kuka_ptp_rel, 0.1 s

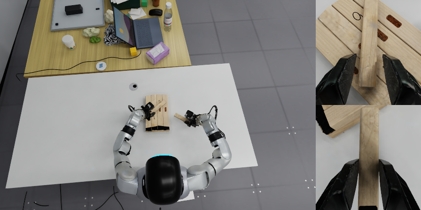R joints -34 -56 32 8 24 43 54, 326 -161 76, 31 50 -81, 84 -55 -1, 24. L joints -52 22 -36 31 -25 47 -28, 397 33 65, 44 -51 -74, -76 -66 1, 34. Camera -15 14 1132, 39 -1 -92, -5 -100 -1

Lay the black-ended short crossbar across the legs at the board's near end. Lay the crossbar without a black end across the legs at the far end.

R: PTP_REL {A1 0.02, A2 -0.01, A3 -0.17, A4 -0.05, A5 0.13, A6 0.17, A7 -0.19}
R: GRIP(12.6)
L: PTP_REL {A1 0.04, A2 0.03, A3 0.04, A4 -0.18, A5 -0.01, A6 0.03, A7 0.01}
L: GRIP(34.4)
